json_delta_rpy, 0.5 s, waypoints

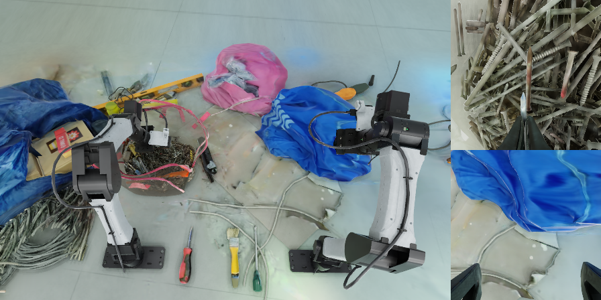R 271 -349 310, 47 1 -88, 0 -100 -2, 76. L 417 297 54, 26 -21 -94, -97 0 -26, 4. Camera -151 0 956, 52 1 -85, 2 -100 0

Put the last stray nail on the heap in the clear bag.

{"right": {"position": {"x": 4.4, "y": 14.7, "z": -8.6}, "rotation": {"roll": 1.0, "pitch": 1.3, "yaw": 1.3}, "grip": 0.77}, "left": {"position": {"x": 0.4, "y": 0.0, "z": -0.5}, "rotation": {"roll": 0.0, "pitch": 0.1, "yaw": 0.1}, "grip": 0.20}}
